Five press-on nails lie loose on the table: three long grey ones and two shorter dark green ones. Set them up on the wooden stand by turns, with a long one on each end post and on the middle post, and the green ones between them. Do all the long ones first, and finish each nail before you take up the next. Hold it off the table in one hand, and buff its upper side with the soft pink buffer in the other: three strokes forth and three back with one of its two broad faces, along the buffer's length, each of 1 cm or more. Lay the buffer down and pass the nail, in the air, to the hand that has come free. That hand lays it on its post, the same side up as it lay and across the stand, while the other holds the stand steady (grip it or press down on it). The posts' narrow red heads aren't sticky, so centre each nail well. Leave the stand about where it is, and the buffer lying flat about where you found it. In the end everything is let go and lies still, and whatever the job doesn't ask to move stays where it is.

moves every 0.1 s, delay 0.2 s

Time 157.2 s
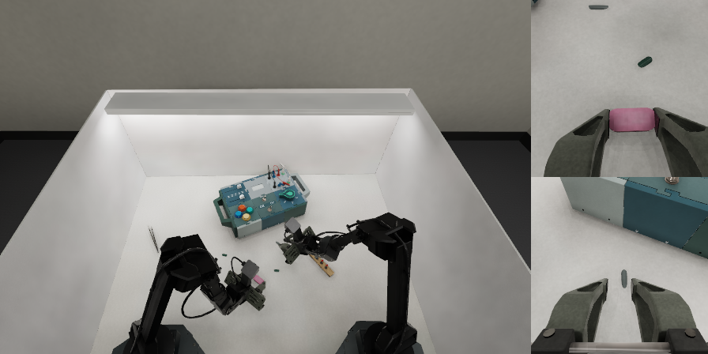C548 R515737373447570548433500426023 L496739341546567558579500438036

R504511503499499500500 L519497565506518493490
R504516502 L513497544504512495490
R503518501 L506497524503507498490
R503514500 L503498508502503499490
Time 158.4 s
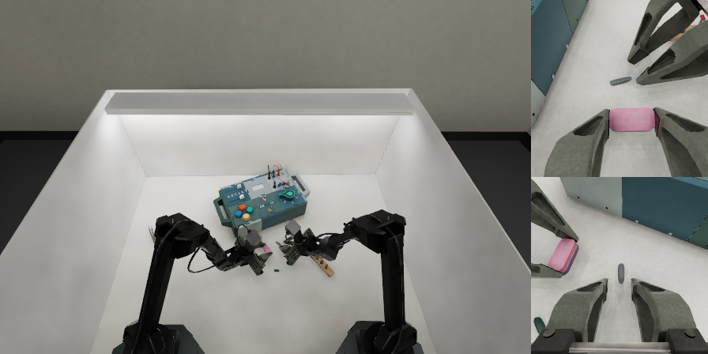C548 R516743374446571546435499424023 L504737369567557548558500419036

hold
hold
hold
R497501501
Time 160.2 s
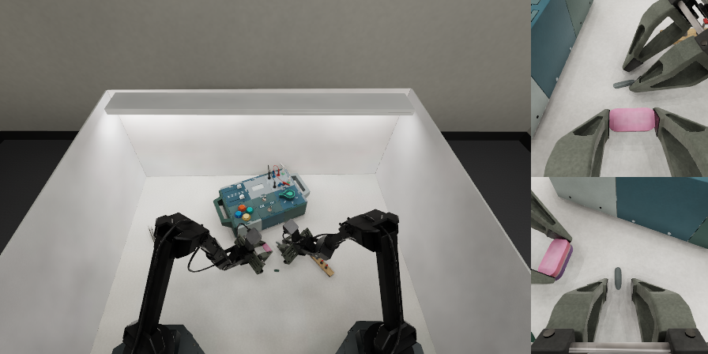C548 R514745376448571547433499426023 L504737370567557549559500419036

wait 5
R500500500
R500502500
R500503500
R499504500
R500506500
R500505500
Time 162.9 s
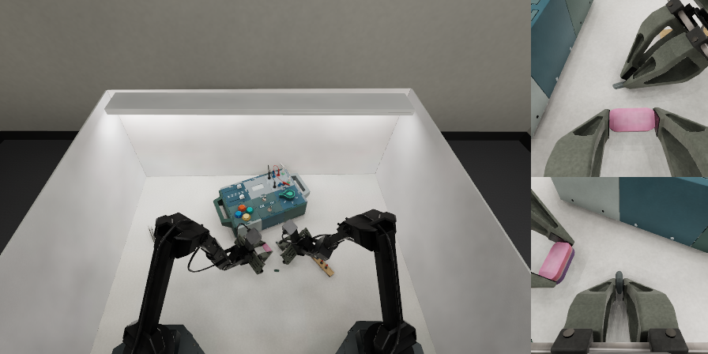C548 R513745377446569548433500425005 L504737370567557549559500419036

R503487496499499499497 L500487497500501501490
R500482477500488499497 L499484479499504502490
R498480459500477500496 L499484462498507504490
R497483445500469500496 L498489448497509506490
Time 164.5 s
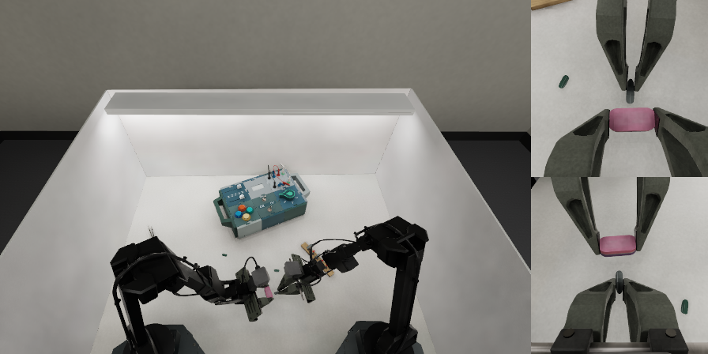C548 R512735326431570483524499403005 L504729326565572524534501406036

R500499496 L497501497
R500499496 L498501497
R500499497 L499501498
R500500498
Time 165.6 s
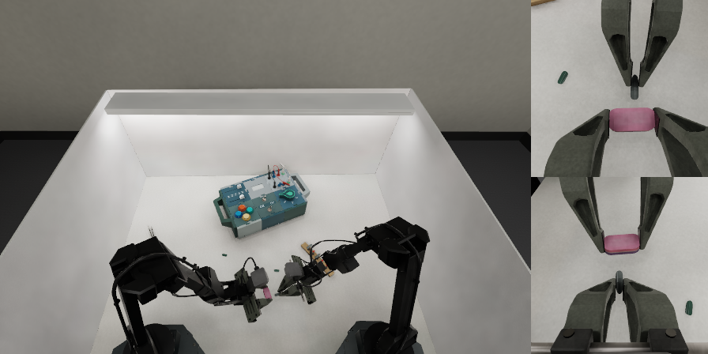C548 R512734325431570482524499403005 L503730325565573524534500406036

L514504507
L512503507
L508502505
L505502503
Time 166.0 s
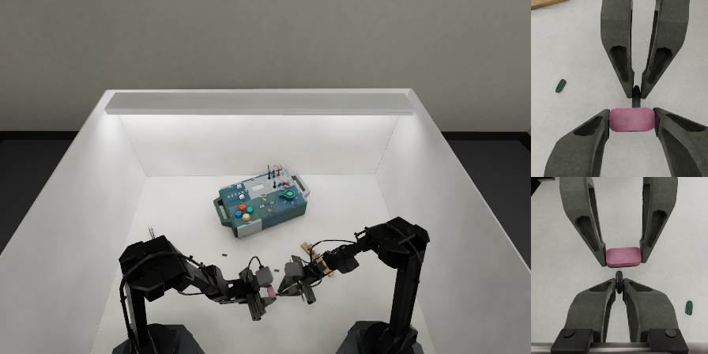C548 R512734325431570482524499403005 L507731327564573524534501406036

L504501502
L504501502
L504501502
L504501501
L503501502
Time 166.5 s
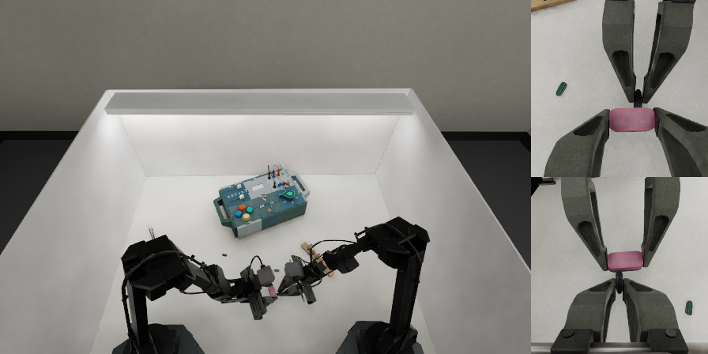C548 R512734325431570482524499403005 L508731327564573524534500406036

L501500501
L501500501
hold
hold
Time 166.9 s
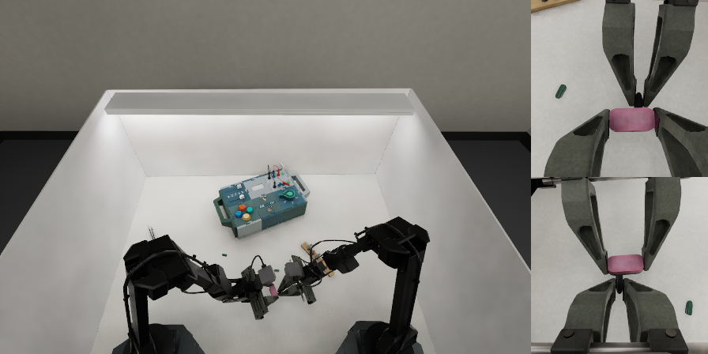C548 R512734325431570482524499403005 L509731328564573524534500406036

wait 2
L500502500
L499505500
L500505501
L500504500
L501503500
L501503500
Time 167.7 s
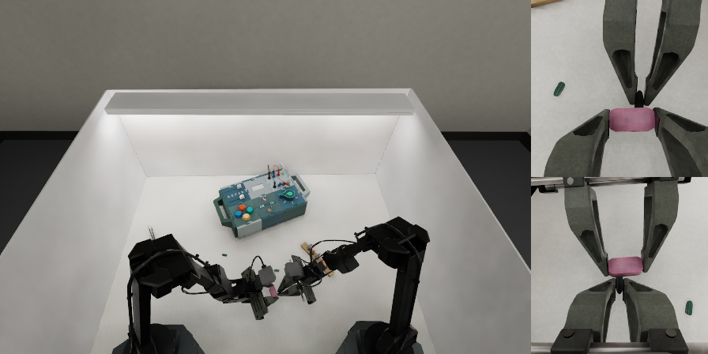C548 R512734325431570482524499403005 L509733328564573524535500406036

L500502500
L500502500
L500500500
L500500500500500500490
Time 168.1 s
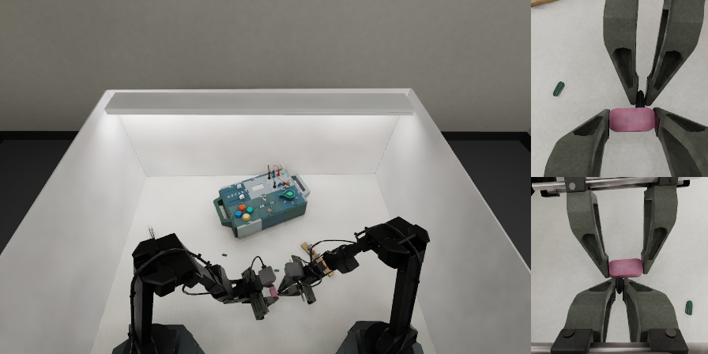C548 R512734325431570482524499403005 L509734328564573524535500406036

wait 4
L501500496500503500490
L502501492500506500490
L502501489500508500490
L503501488500510500490
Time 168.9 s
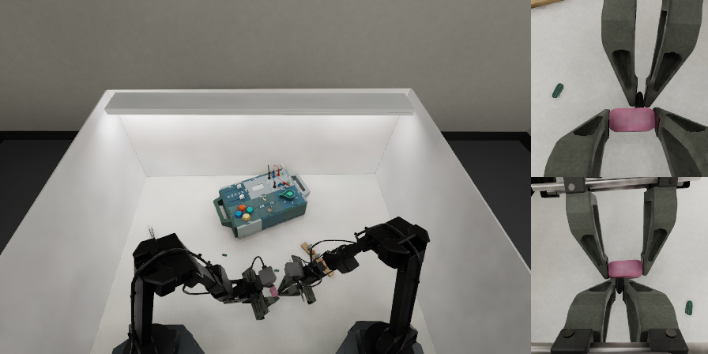C548 R512734325431570482524499403005 L509734327565572523533500406036

L502501489500508500490
L501501491500506500490
L499500499500500500490
L497501505499495501490
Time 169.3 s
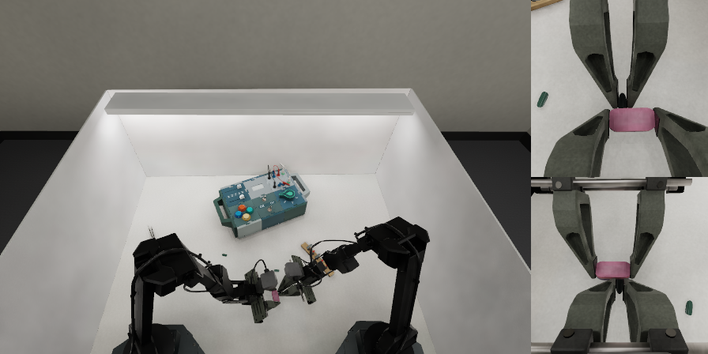C548 R512734325431570482524499403005 L510734324567572517525500403036

L496502510499491500490
L495501514500489500490
L495501512500491500490
L495501509500493501490
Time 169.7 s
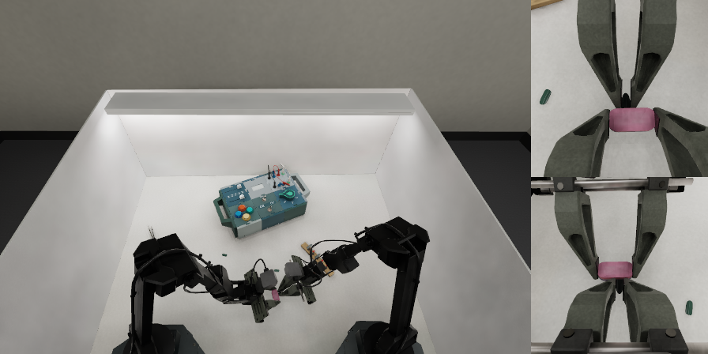C548 R512734325431570482524499403005 L510734326566572520530500404036

L498501501500499501490
L501500495500505500490
L502500490500509500490
L503500487500511500490
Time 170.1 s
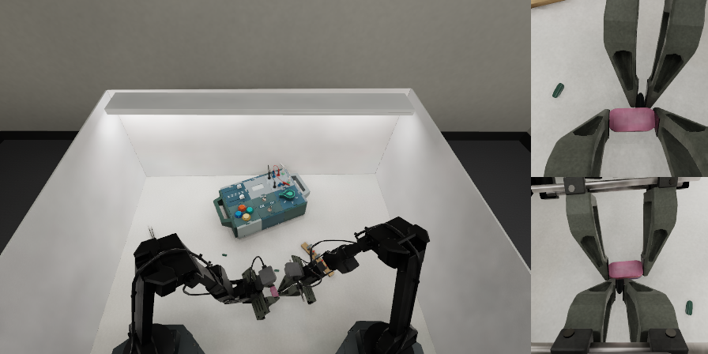C548 R512734325431570482524499403005 L509734328565572524535499406036

L501501488500509501490
L501500490500507500490
L499500499500501500490
L497500506500495500490
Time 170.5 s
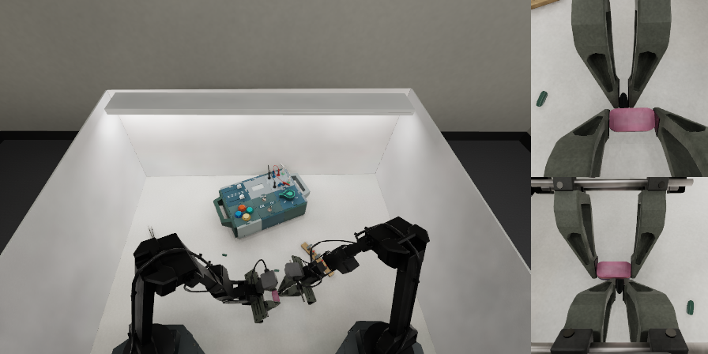C548 R512734325431570482524498403005 L511734324567572517524500403036

L496500512500491500490
L495500514500489500490
L495500512500491500490
L496500508500493500490
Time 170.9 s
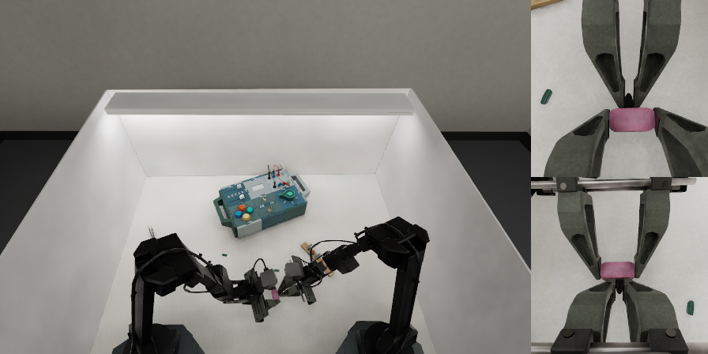C548 R512734325431570482524498403005 L510734325566572519528499404036

L499501501500500501490
L501500494501505501490
L502500488501509500490
L503500485500511500490
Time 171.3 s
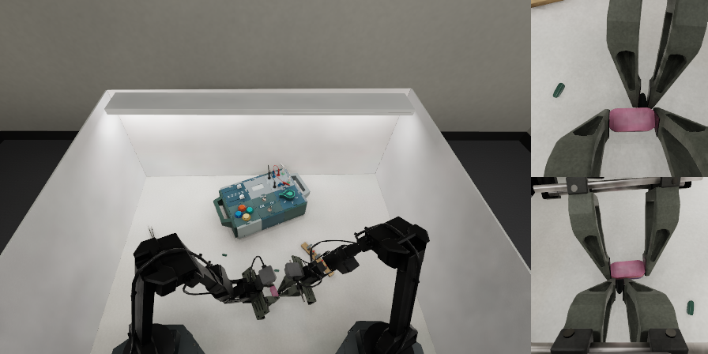C548 R512734325431570482524498403005 L509734328565572524536499407036

L501501486500510500490
L500501489500507500490
L499501498500501500490
L497501505499495500490
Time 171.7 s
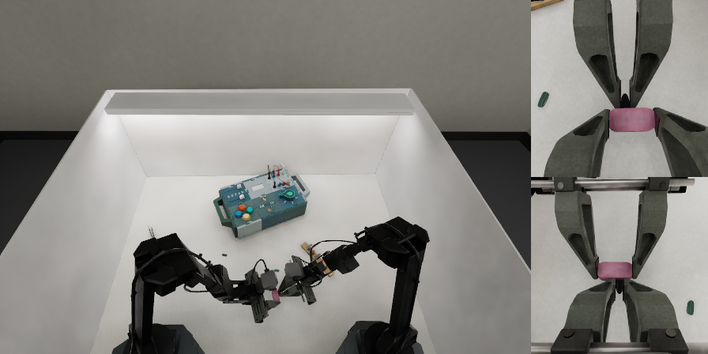C548 R512734325431570482524498403005 L511734325567572518525500403036

L495501509499491501490
L494501513499489501490
L495501511500491501490
L496499509501493500490
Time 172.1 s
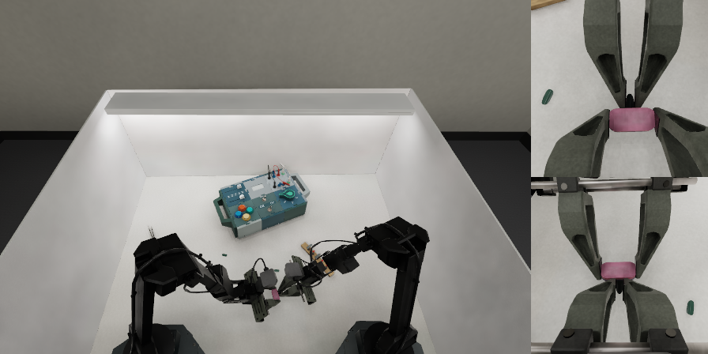C548 R512734325431570482524498403005 L510734326566572520530499405036

L497500504500497500490
L498500502
hold
hold
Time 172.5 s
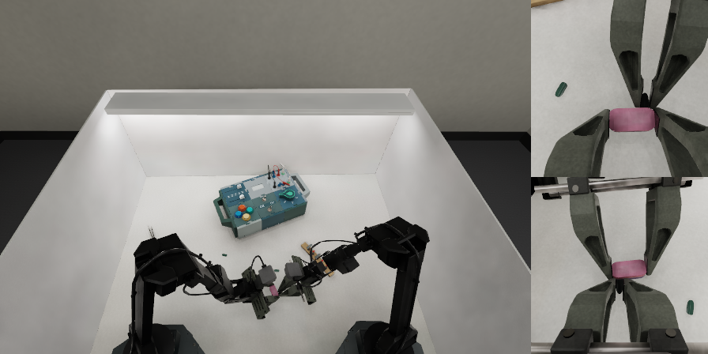C548 R512734325431570482524498403005 L509734329564572525537499407036

L498500501
hold
L499501501
L498502500
L499502500
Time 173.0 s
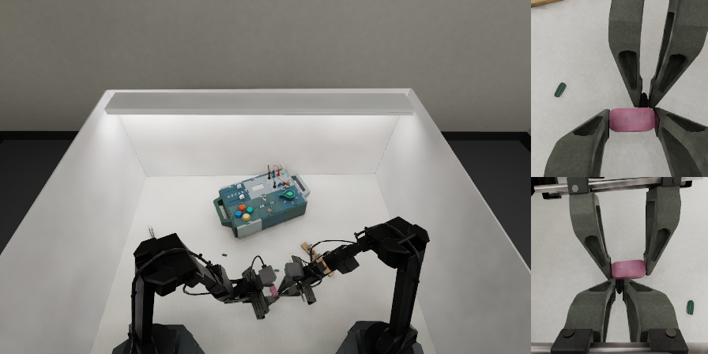C548 R512734325431570482524498403005 L509734328564573525536499407036

L499503500
L499503500
L500500500
L500500500
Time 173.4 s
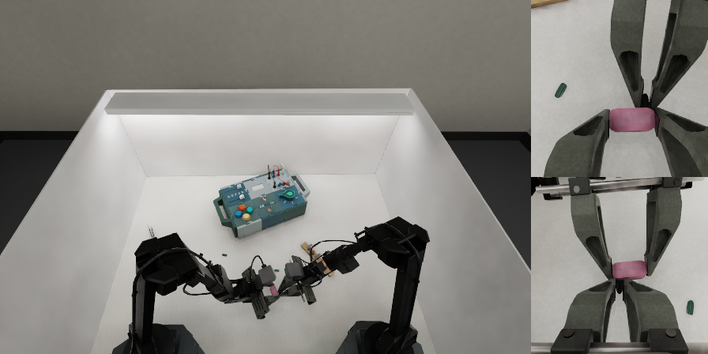C548 R512734325431570482524498403005 L509734329565572525537499407036

hold
L500499500
L501498499
L501498499
hold
L502498499
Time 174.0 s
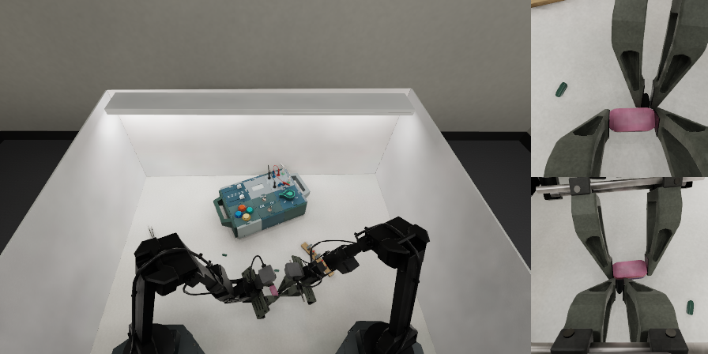C548 R512734325431570482524498403005 L509734329564572525537499407036

L501499499
L502499495500503499490
L503499491500507499490
L504499487500510499490
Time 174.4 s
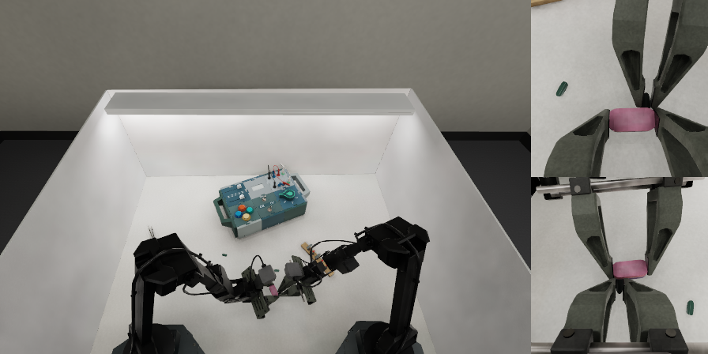C548 R512734325431570482524498403005 L509734329564573525537499407036

L504499485500512499490
L502500487500510500490
L501500490500508500490
L500500499500501500490
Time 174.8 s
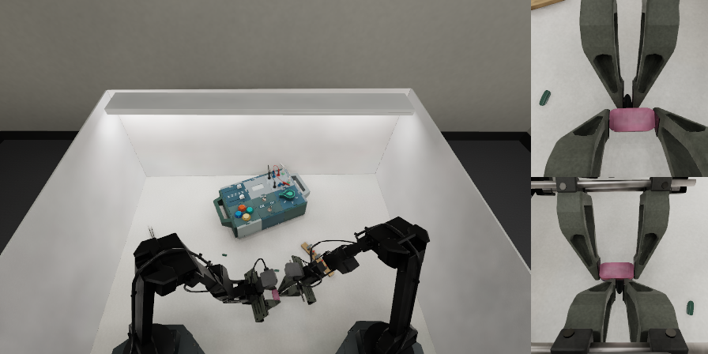C548 R512734325431570482524498403005 L511734325567572517526499403036

L498500505500495500490
L497500511500491500490
L496500513501490500490
L496500511501491500490
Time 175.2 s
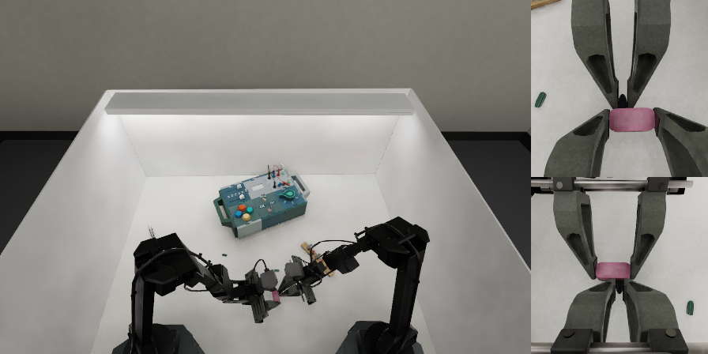C548 R512734325431570482524498403005 L511734324567572516525499403036

L497500507500494500490
L499500499500500500490
L500501493501506500490
L503500487501510500490
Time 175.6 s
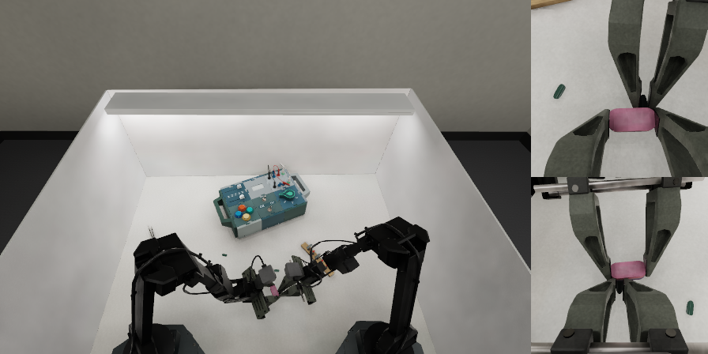C548 R512734325431570482524498403005 L509734328565572524536499407036

L503500484500512500490
L502501486500510500490
L501500489500507500490
L500500498500501500490
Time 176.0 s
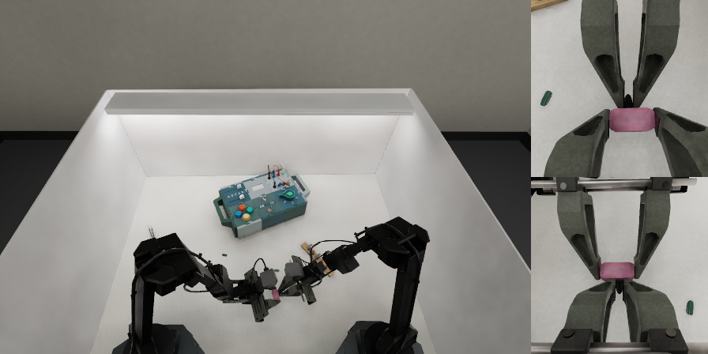C548 R512734325431570482524498403005 L511734325567572518526499403036

L498500504499495500490
L497500510500491500490
L496500513500489500490
L496500510500492500490
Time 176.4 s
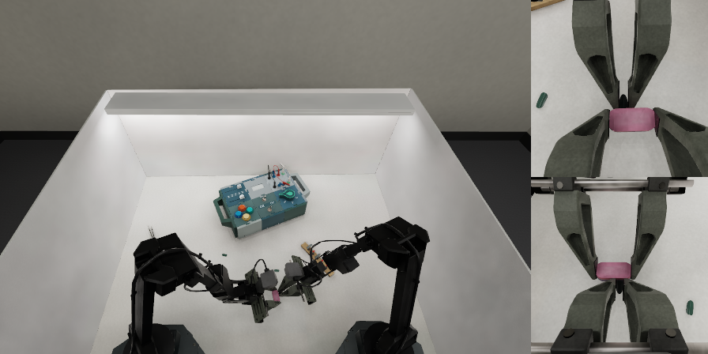C548 R512734325431570482524498403005 L511734325567572518527499404036

L497500507501495500490
L499500499501501500490
L501501492500506500490
L502501487500509500490
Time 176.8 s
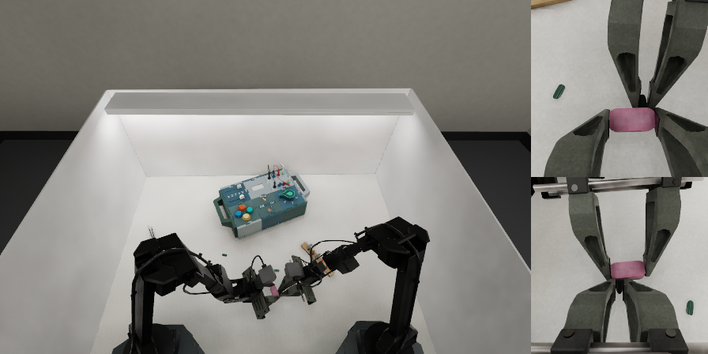C548 R512734325431570482524498403005 L509734328565572524536499407036

L503500485500511500490
L502500487500510500490
L500501489500508500490
L500500498500501500490
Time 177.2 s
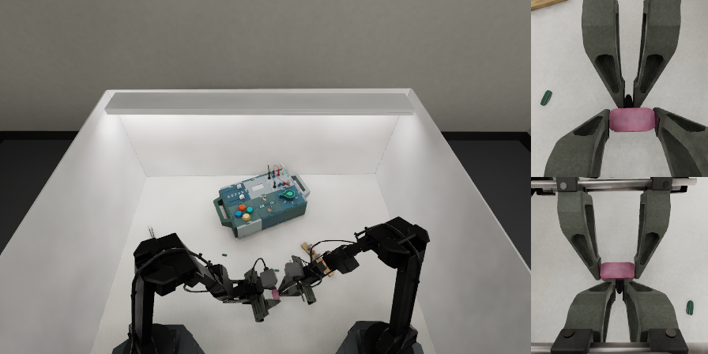C548 R512734325431570482524498403005 L511734325567572518526499404036

L498501505500495500490
L496500510500491500490
L496500513500489500490
L496500510500492500490
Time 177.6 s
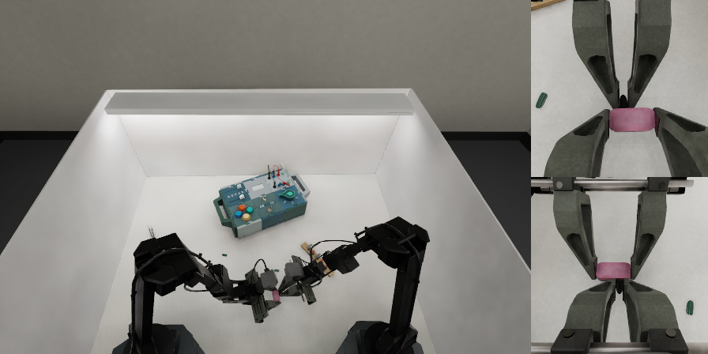C548 R512734325431570482524498403005 L511733325567572518527499404036

L497500507501494500490
L497500504
L498501501
L498501499
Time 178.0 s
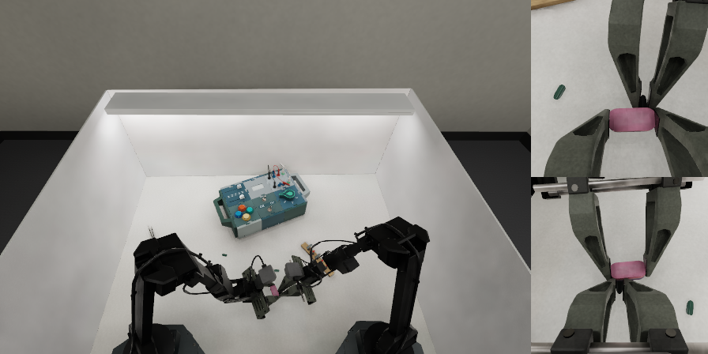C548 R512734325431570482524498403005 L509733329565572525537499407036

L499501498
L499501498
L499501498
L499501498
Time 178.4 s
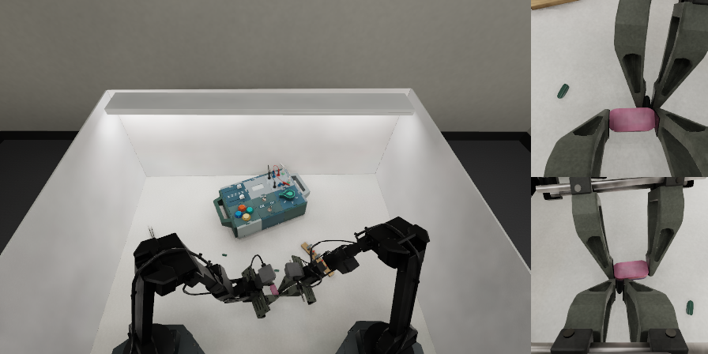C548 R512734325431570482524498403005 L509733329565572526538499407036

hold
L499501498
hold
hold
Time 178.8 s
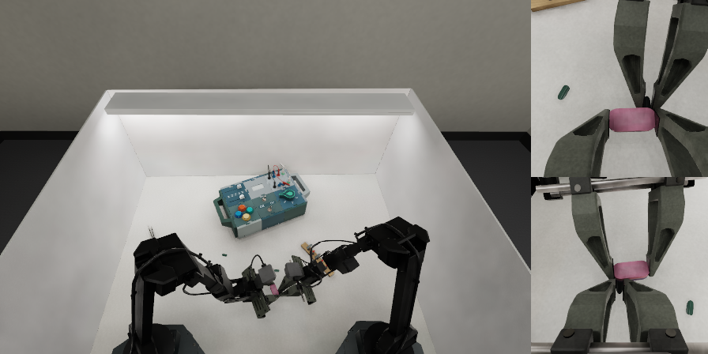C548 R512734325431570482524498403005 L509733329565571526537499407036

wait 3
L494495498500499500490
L487491496500497500490
L483493496500490500490
L482499496500484500490
L483503496500480500490
L483506496500477500490
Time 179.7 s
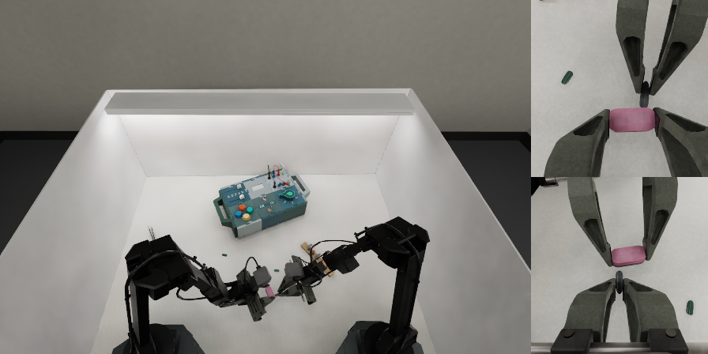C548 R512734325431570482524498403005 L505733327562572530544499410036

L479510495500475500490
L477511495500473500490
L476514495500472501490
L475515495500472502490
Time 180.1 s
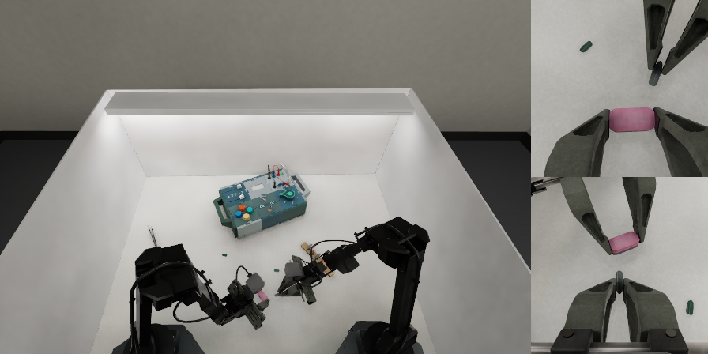C548 R512734325431570482524498403005 L500734325554572543563499422036

L481517497500480501490
L489517499500487500490
L494515502500493500490
L500512502
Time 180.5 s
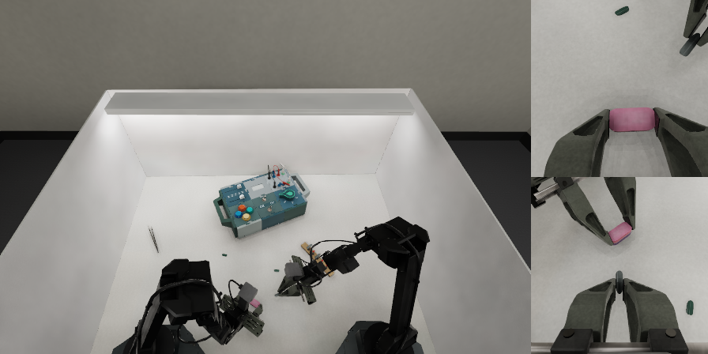C548 R512734325431570482524498403005 L492740322538573557583500444036

L503507501
L503503501
L503501501
L505500501
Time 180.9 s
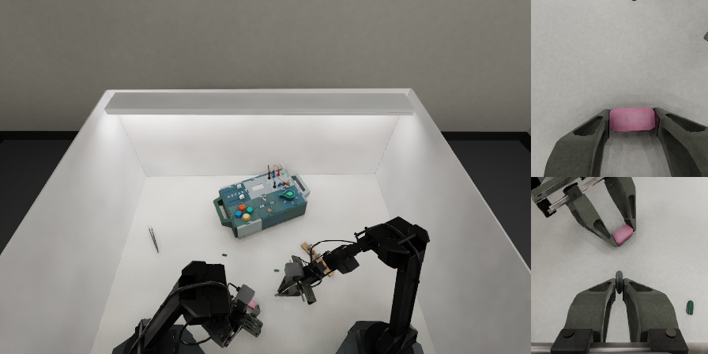C548 R512734325431570482524498403005 L489744323534573559586502449036

L503500501
L504500501
L503500501
hold
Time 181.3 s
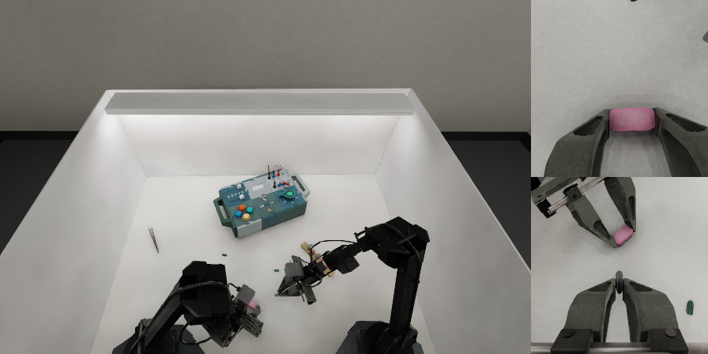C548 R512734325431570482524498403005 L490744323534573559586501449036

hold
hold
L500500500500500500526
L500500499500500500526
L500500500500500500521
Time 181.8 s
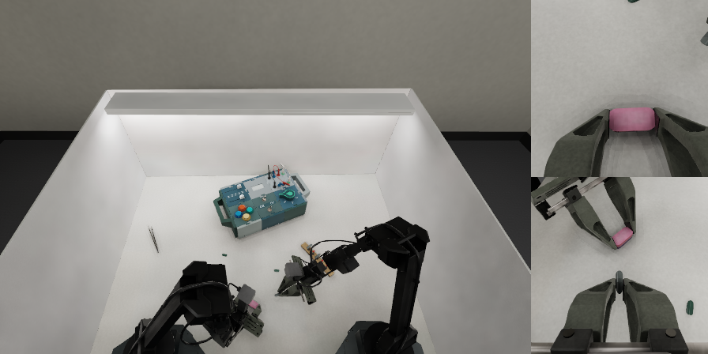C548 R512734325431570482524498403005 L491744323535573559586500449038

hold
hold
hold
hold
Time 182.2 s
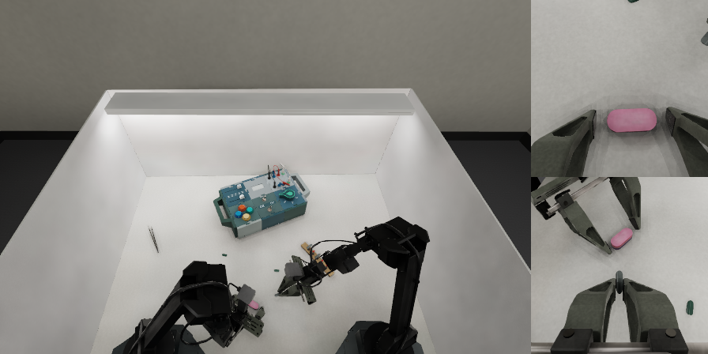C548 R512734325431570482524498403005 L491744323535573559586500449060

L500488500
L501477500501502499500
L506476501503513497481
L508482501506523496481
L510488503508528494476
L511493502507529493485
